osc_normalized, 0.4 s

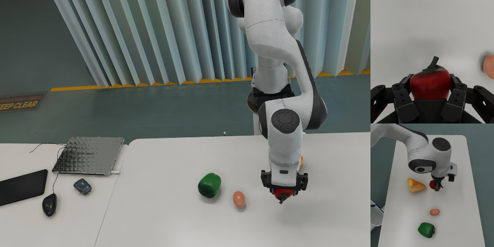R 654 -30 103, 0 0 -100, -16 -99 0, 56. Camera 1228 -120 1028, -69 -20 -70, -7 98 -20

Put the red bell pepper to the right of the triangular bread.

[-0.002, 0.003, 0.003, 0.000, 0.000, 0.000, 0.61]
